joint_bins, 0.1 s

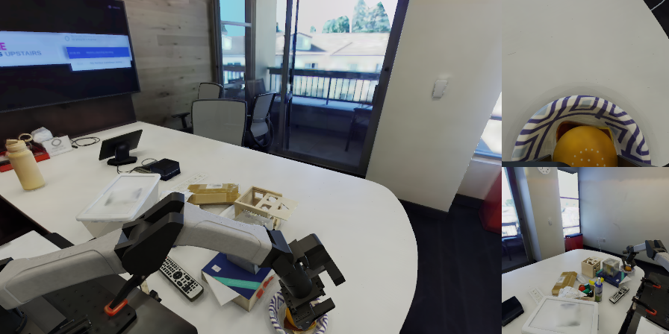R joints -49 169 139 -32 0 0, 393 -446 36, 31 -35 -89, -75 -66 0, 74. Camera -14 -529 654, 79 43 -44, 48 -88 0

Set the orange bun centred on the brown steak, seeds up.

128 128 128 128 128 128 255
